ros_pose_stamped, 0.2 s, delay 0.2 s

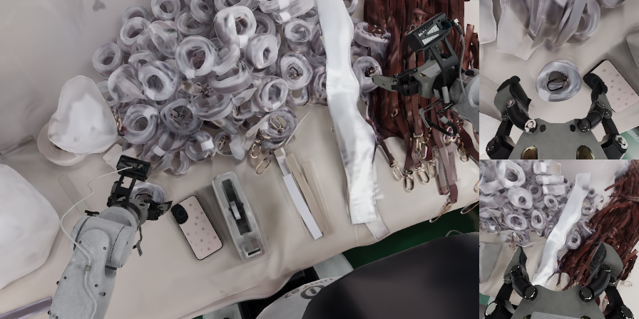R 451 -348 298, 78 20 -60, 25 -97 -1, 120. L 409 253 67, 39 -22 -89, -57 -82 -5, 119. Camera 226 70 1002, 20 -7 -98, -34 -94 0
right_pose: {position: {x: 0.4514, y: -0.3477, z: 0.2982}, orientation: {x: -0.886, y: -0.112, z: -0.445, w: 0.059}}
right_gripper: {position: 0.1202}
left_pose: {position: {x: 0.4086, y: 0.2534, z: 0.0668}, orientation: {x: 0.926, y: -0.299, z: 0.227, w: 0.044}}
left_gripper: {position: 0.1195}

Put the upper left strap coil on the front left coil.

left_pose: {position: {x: 0.4375, y: 0.2602, z: 0.1538}, orientation: {x: 0.907, y: -0.346, z: 0.235, w: 0.058}}
left_gripper: {position: 0.1202}
